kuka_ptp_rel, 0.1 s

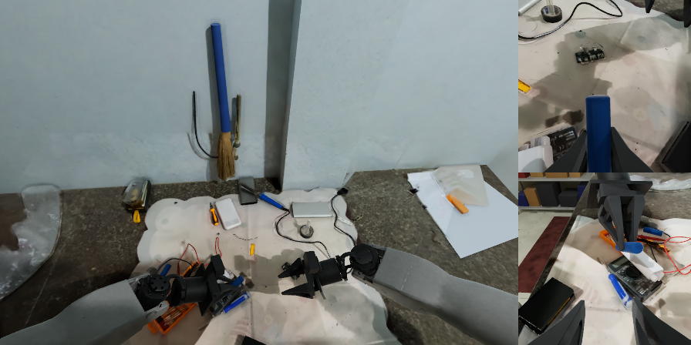R joints -32 -49 71 97 -35 9 46, 406 -8 173, -15 93 -32, 99 16 0, 39. L joints 15 62 -58 -108 42 10 21, 414 132 135, 29 -77 -57, -90 -42 12, 17. Torso joints -186. Base. Camera 159 60 850, 69 0 -72, 0 -100 0

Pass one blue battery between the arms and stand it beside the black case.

R: PTP_REL {A1 0.03, A2 0.00, A3 0.00, A4 0.00, A5 0.01, A6 -0.07, A7 0.00}
R: GRIP(40.0)
L: PTP_REL {A1 0.47, A2 -1.11, A3 -0.53, A4 0.27, A5 -1.52, A6 -1.11, A7 0.80}
L: GRIP(4.1)
